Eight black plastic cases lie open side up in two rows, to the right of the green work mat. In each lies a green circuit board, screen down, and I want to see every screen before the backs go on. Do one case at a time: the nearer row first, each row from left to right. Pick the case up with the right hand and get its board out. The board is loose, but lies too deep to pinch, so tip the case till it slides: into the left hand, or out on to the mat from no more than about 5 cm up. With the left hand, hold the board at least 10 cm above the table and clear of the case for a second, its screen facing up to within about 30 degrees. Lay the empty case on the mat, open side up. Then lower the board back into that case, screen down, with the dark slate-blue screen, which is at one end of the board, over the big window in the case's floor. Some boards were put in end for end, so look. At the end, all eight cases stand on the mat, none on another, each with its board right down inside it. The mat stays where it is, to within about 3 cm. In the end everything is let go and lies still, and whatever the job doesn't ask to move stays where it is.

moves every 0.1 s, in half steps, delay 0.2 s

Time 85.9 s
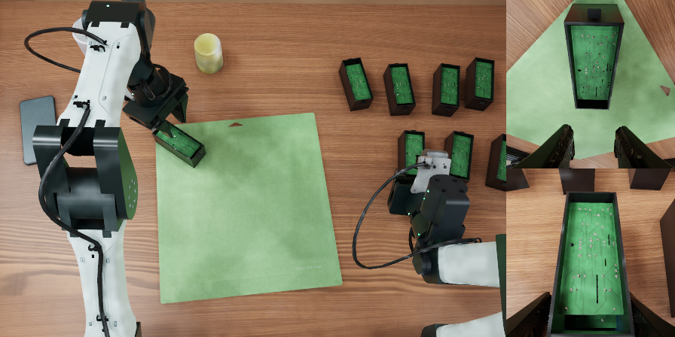C570 R578714323510559580599497490046 L462694337527594480556501583016

R500490500502500499491 L518442491528512517500
R500482500500500500491 L519456484530512521500
R497456503502500499490 L518472480528510521500
R495432508506498498490 L515480477526508522500
R489408521522490489490 L517480476528504521500
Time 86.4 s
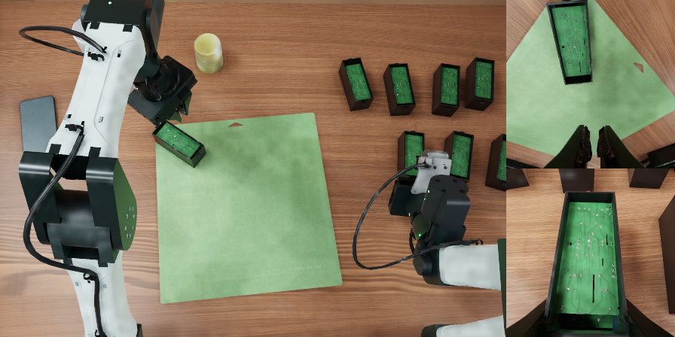C570 R578714323510559580599497490040 L466681337523597496562489578004

R485386538538482483490 L517478478528502521500
R477382541545476478490 L517478478530500521500
R471392535544470474490 L518480480531500518500
R465406526541468473490 L517484478530498516500
R460416520539468472490 L518484480532496516500
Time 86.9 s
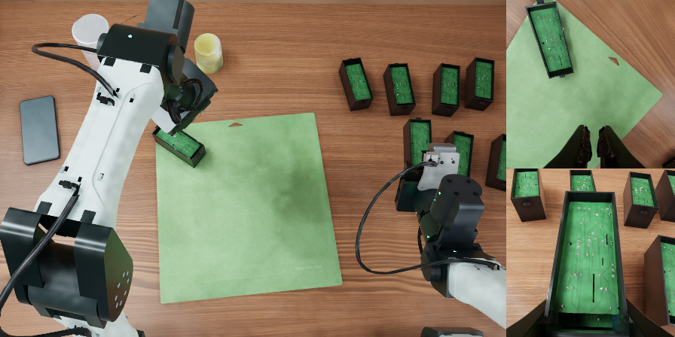C570 R577701323509551585599492495040 L473672334515597520569475568004

R455420517536466471490 L519484482531494514500
R452418519536466471490 L521486481532494511500
R450416520539466472490 L519488484531492509500
R448416520540466471490 L519488484531492509500
R446420521540466471490 L520488486532490505500
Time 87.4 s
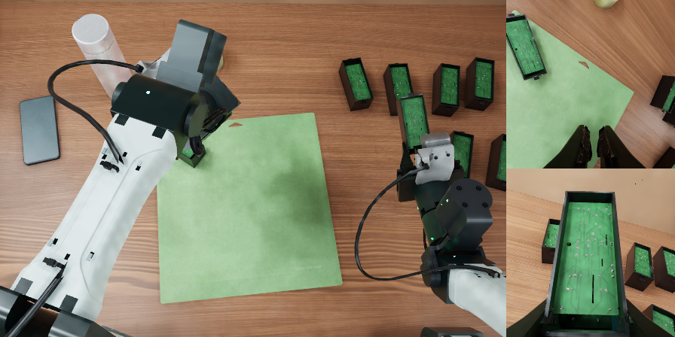C570 R571684329497526597596473510040 L482662330513587548572458555004

R444430522536466471490 L520490486534490504500
R440428523536466471490 L520490486532488500500
R438416528540464471490 L520492486532488498500
R437406531545464472490 L521492488531486497500
R437406531545464472490 L522494489530486495500
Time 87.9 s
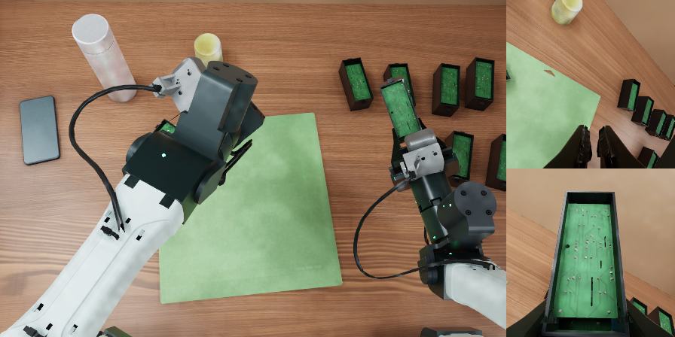C570 R563673332481505598586454520040 L492653327517569570571442540004

R435410527543464473490 L522494491529484493500
R435412525545464472490 L521494492529484491500
R434410524546466474490 L521494492526484490500
R434414524546466474490 L521496492525484488500
R435414521546466474490 L521496494526484484500
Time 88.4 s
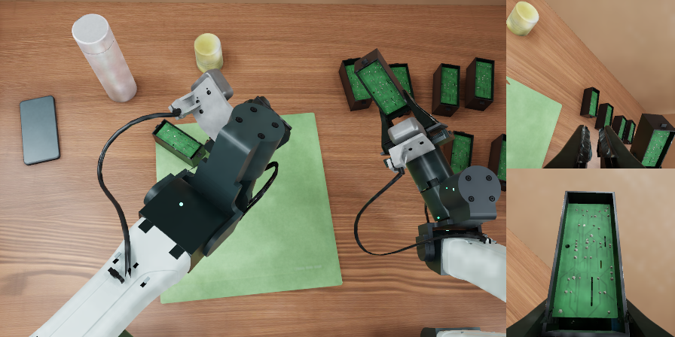C570 R553660337460487591573435522040 L501645324522546586563426523004

R436414518545466472490 L522498496524486484500
R436416516545466472490 L523500498521486483500
R435414515546466474490 L525500499521486481500
R436416512546466474490 L527506502518486480500
R437416509546466474490 L529518508514486482500
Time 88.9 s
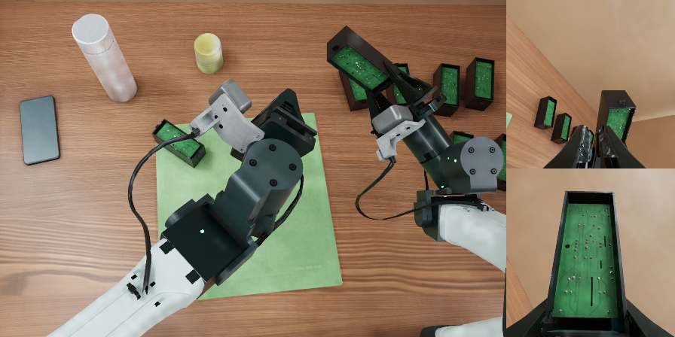C570 R544648341442476578557420518040 L509636323526523594549413507004

R439410509546466474490 L539518523508488486500
R438410507544468474490 L548512535504490488500
R449426502531476481490 L537506539502492493500
R463442497522486489490 L521500533500492496500
R474454499513492495490 L508508527499494498500
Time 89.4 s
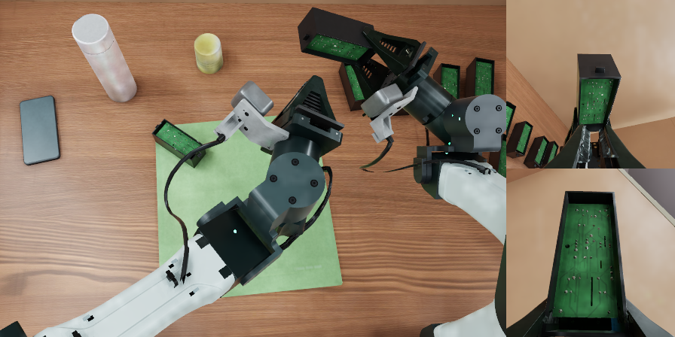C570 R533635344422470555540409506040 L517630324525504597533406495004

R479454502510496498490 L506514528498494501500
R484450502509498501490 L508520527496494501500
R483446500510500503490 L506520528496494501500
R485442499511500502490 L503520529496494501500
R487440499512500504490 L500524528494494502500
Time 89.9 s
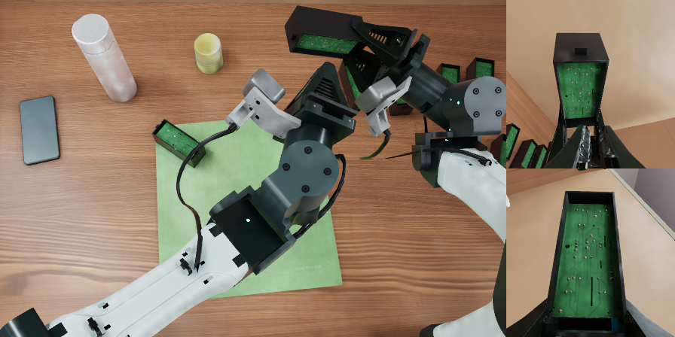C570 R528631344417472548534406505040 L521626327525501597530405493004

R492442497512502504490 L499526526495494504500
R494446496512502504490 L501528523495496504500
R494448496512502504490 L500528522495496504500
R494448496512502504490 L502528521495496504500
R494448496512502504490 L501528519495496504500
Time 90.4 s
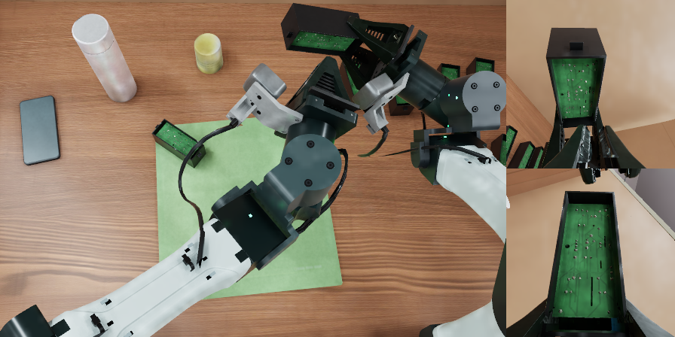C570 R527630344416473547533406505040 L521625328524500597530405493004

R496456495510502505490 L501524514
R501468497506502504490 L499514509
R502482499 L500504504
R503492501
hold
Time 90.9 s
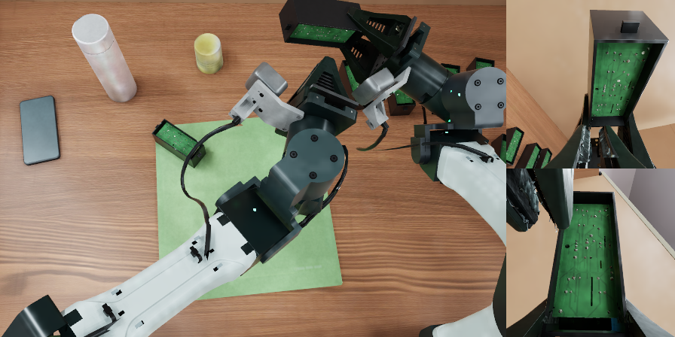C570 R526625344417469546534406500040 L521628330523503597532405495004

hold
hold
hold
L498502507501496497500
L498502511501494497500
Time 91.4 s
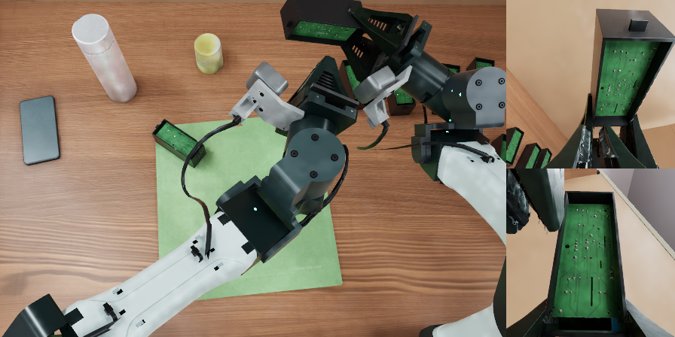C570 R527624344417469547535406500040 L521628330523503597531405495004

L496502517501492497500
L495496515503492497500
L495494508503494497500
L494494502
L494494500
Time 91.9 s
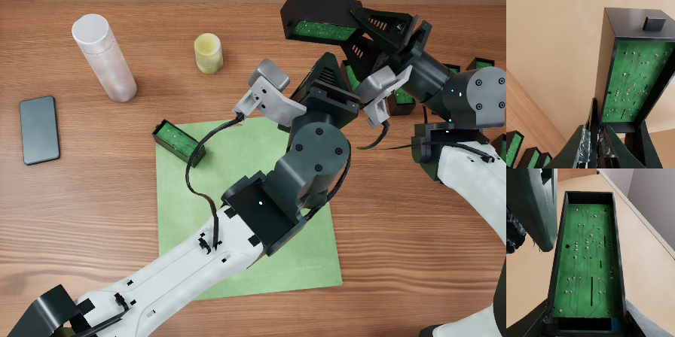C570 R527624344417469546535406500040 L522629333521503598531405496004

L496494500
L496494500
L496494501
L498496501
hold
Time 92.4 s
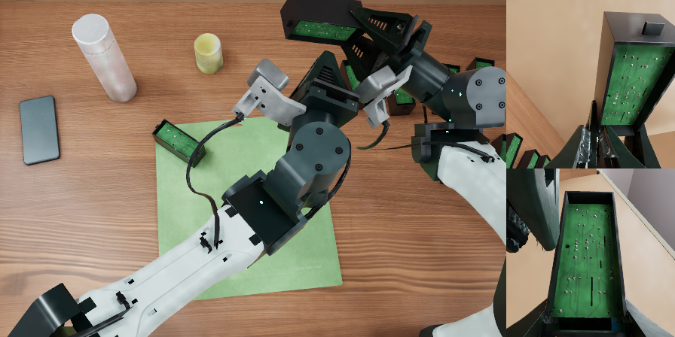C570 R527624344417469546535406500040 L521629333520502598531405496004

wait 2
R500500500514506492490
R500500500530510482490
R500500500546516474490
R500500500554520468490
R500502500560522466490
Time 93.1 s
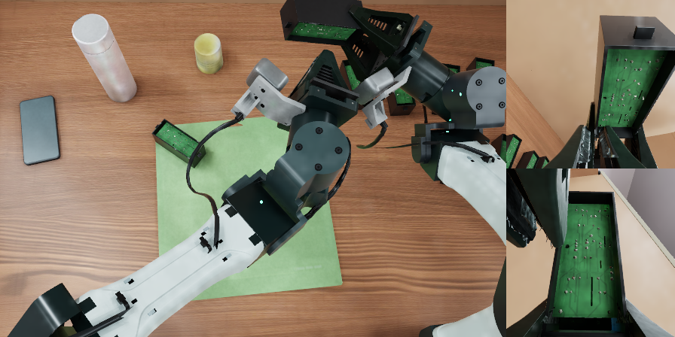C570 R527624344417469546533406496040 L521629333519502598531405496004

R500502500563524465490
R500504500560522466490
R500504500554520468490
R500504500538514477490
R500504500525510486490
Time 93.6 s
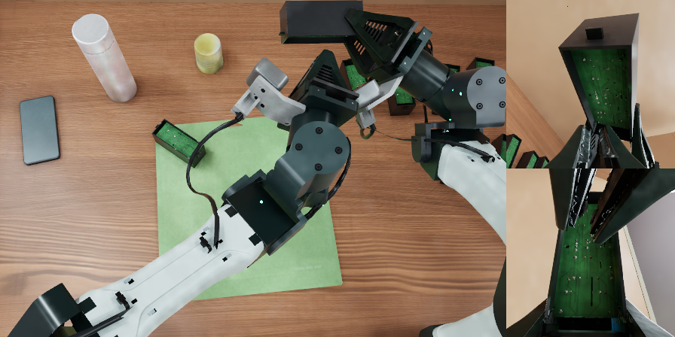C570 R526624344417469546510410458040 L521629333519502598530405496004

R499502498500500500490
R500504500482494509490
R499504498464486518490
R499504498454482524490
R499504498447480529490
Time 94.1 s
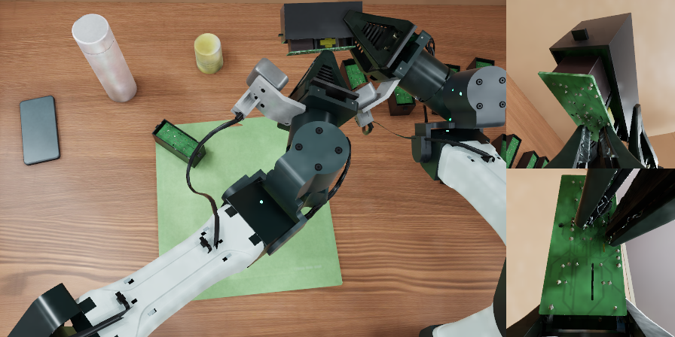C570 R526624344417469546506413452040 L521629333519502598530405496004

R499504498445480530490
R499504498449480528490
R499504498452482525490
R500504500466488518490 L502490495500500500517
R499504498478492511490 L503480490500500500517
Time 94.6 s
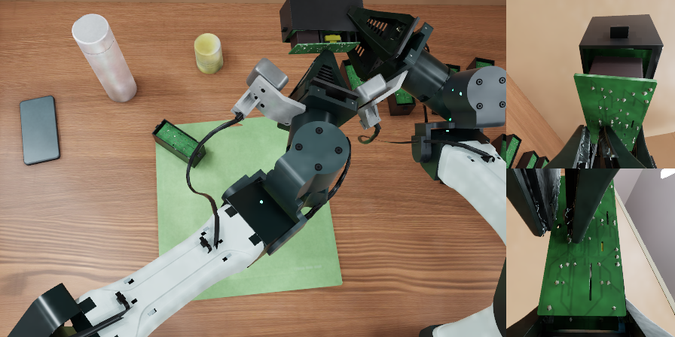C570 R526624344417469546525405480040 L521629333519502598530405496004

R499504498487496505490 L502470489499498498540
R499504498493498503490 L502468489499498498540
L500468489501498497531
R500504500 L498476490501500497513
R500506500 L499486487
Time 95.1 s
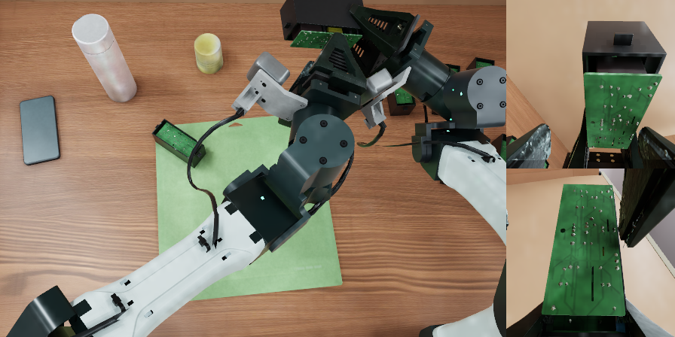C570 R527623344417469546531405491040 L521626333517503598531405497060

R500506500 L499490487
R500506500 L499488487
R500506500 L500488494
R500504500 L497488499
R500504500 L497484503
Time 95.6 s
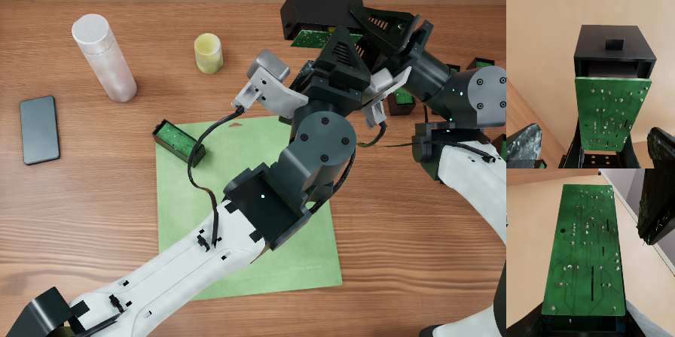C570 R527623344417469546532405492040 L521625334517503598531405497068

R500504500 L500488506
R500504500 L500492511
R500504500 L500498511
R500504500 L501504508
R498504501 L504508505
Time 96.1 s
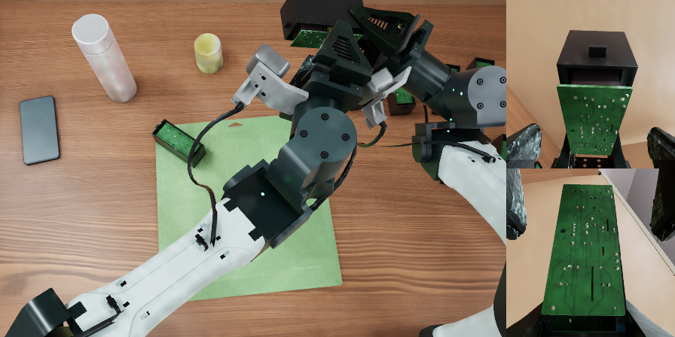C570 R527623344417469546532405492040 L521622334517501599529404496068

R500504500 L504510505
R500504500 L504510505
R500504500 L504508505
R500504500 L503508503
L503506503
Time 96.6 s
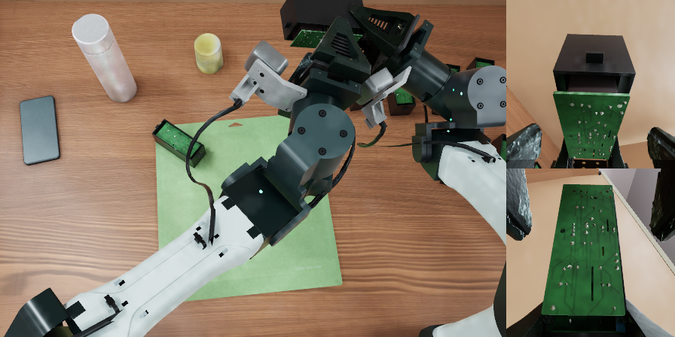C570 R527623344417469546532405493040 L520622335517501598529404496068

L501504502
hold
hold
hold
L500502500500498500460
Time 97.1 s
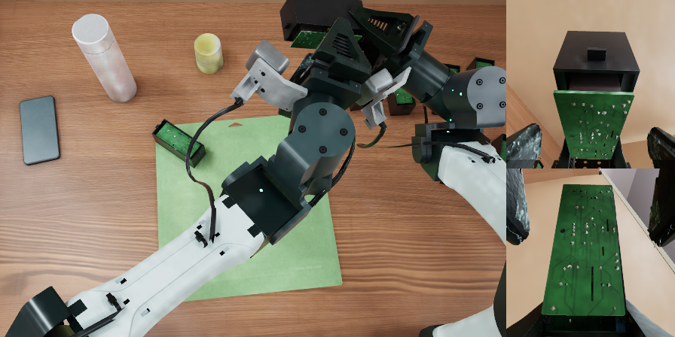C570 R527624344417469547531405493040 L521623335518502598530405497068

L500500500500500500460
L500500500500500500479
L500498500500500500492
L500498500500500500492
L500498500500500500492
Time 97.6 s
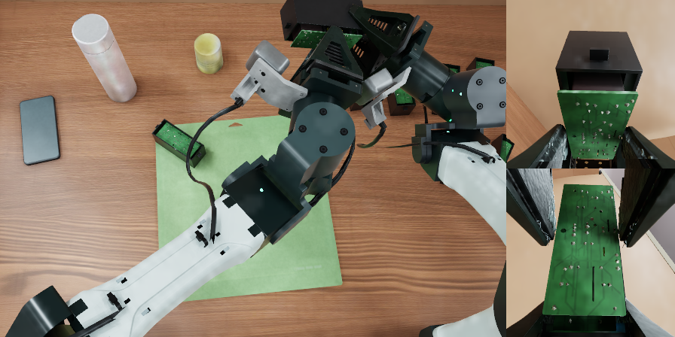C570 R527624344417469547532405493040 L521623335518502598530405497034

L502500493
L501500487
L503502475
L505504464
L502504454
L502506444
L501498435
L501488431502500499490
R499504498492500501490 L489460433512506493490
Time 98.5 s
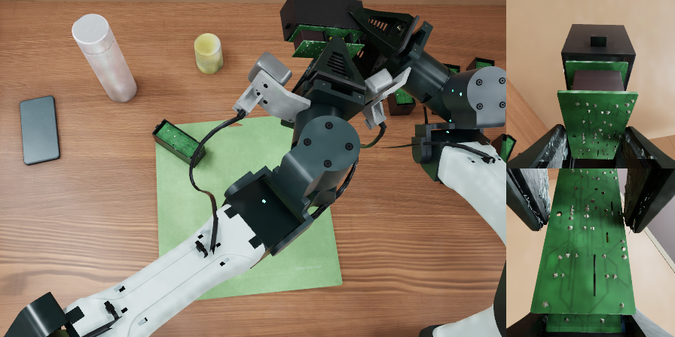C570 R527624344417469547532405493040 L521623331517503599530405497034

R500510496484502502490 L476436438524510489490
R501512497484502502490 L470440456522508491490
R503522501474504504490 L466430457528510494490
R503526501461506504490 L465434460535516497490
R503522497455508507490 L461438461542518503490
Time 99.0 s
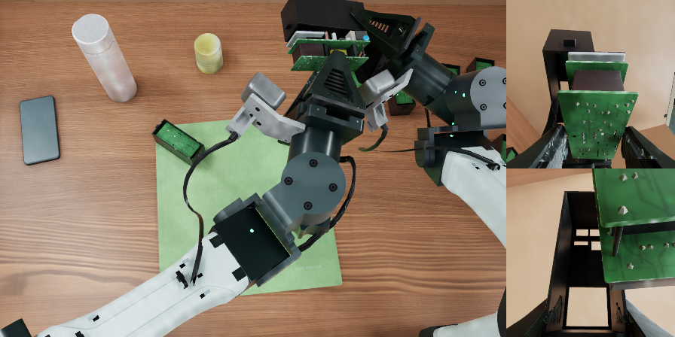C570 R527624343418472549532405498040 L520615322520492598523404487034

R504512494456510509490 L456436464543516507490
R505514496456512509490 L456438465546514512490
R506520498454512507490 L458442465549512515490
R506522500454512507490 L460448464550510519490
R506518500454512509490 L462452463549510522490
